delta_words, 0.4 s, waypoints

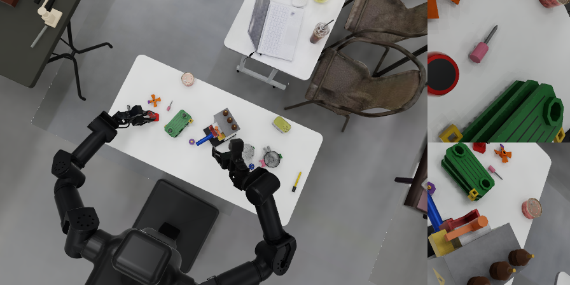R 37 1078 81, -32 74 59, 95 26 18, 69. L -346 1344 278, 68 70 20, 28 0 -96, 24. Camera 1383, 0 100 10, 100 0 0

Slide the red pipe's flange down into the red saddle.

R right 0 open 1 L right 5 up 31 near 3 tipaway 1 cw 2 tipleft 1 close 11
